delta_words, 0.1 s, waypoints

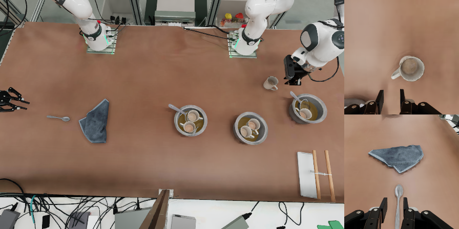R -773 848 341, 71 70 -11, -13 -2 -99, 30. L 660 870 506, 4 100 7, 5 -7 100, 30. Camera 1037, 0 95 32, 100 0 0

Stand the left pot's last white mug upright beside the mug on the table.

R right 0 tipaway 0 open 1 L right 70 up 10 near 60 tipnear 4 ccw 40 tipleft 1 close 1
